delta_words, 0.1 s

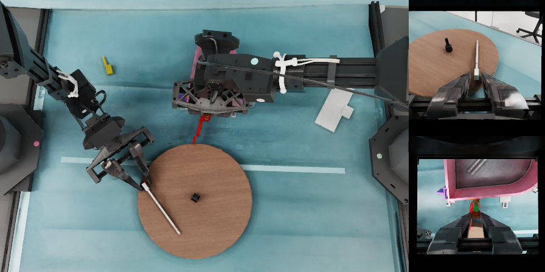R 40 748 270, -1 100 4, 100 2 -7, 17. L -97 778 114, 61 25 -75, -78 0 -63, 19. Camera 815, 4 96 27, 100 -4 0

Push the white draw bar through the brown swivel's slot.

R right 0 tipaway 0 close 17 L right 0 open 1
